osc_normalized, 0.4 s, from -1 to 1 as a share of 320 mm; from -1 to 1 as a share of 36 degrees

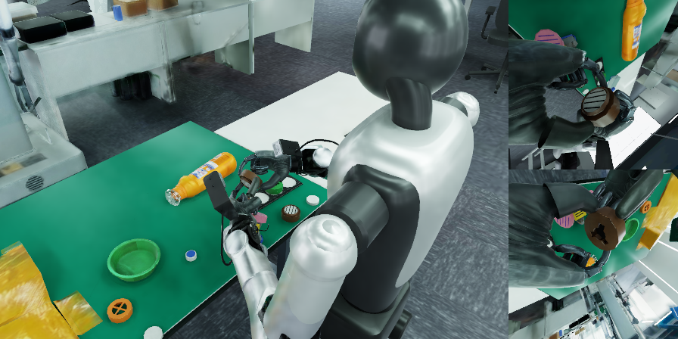R 378 1 246, 0 89 -45, 94 16 31, 57, tips 45 110 112, 39 159 138, 23 110 67, 1 114 69, -21 114 67. L 383 22 241, 5 -90 43, -66 30 69, 57, tips 73 -104 124, 74 -149 141, 47 -101 73, 25 -111 71, 5 -114 70. Camera -179 653 886, 53 -62 -58, -76 -65 0

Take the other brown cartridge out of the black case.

[-0.002, 0.001, 0.000, 0.006, -0.012, 0.000, -0.57, -0.023, -0.061, 0.037, 0.000, 0.008, 0.001, 0.000, 0.000, 0.000, 0.000, 0.000, 0.000, 0.000, 0.000, 0.000, 0.000, 0.000, 0.001, 0.001, -0.004, 0.002, -0.11, 0.000, 0.000, 0.000, 0.000, 0.000, 0.000, 0.000, 0.000, 0.000, 0.000, 0.000, 0.000, 0.000, 0.000, 0.000]
